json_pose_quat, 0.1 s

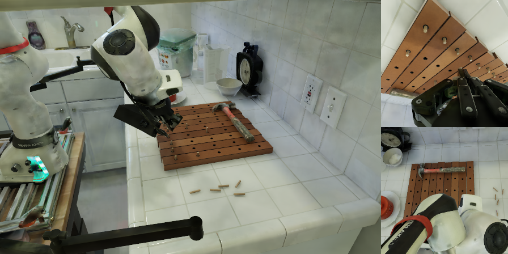R 437 -121 92, 34 38 -86, -66 75 6, 4. Camera 344 -796 500, 19 83 -52, 97 -23 0
{"arm": {"position": [0.437, -0.121, 0.092], "rotation": [0.232, -0.335, 0.905, 0.122], "gripper": 0.004}}

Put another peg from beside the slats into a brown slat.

{"arm": {"position": [0.455, -0.099, 0.091], "rotation": [0.302, -0.352, 0.876, 0.131], "gripper": 0.000}}
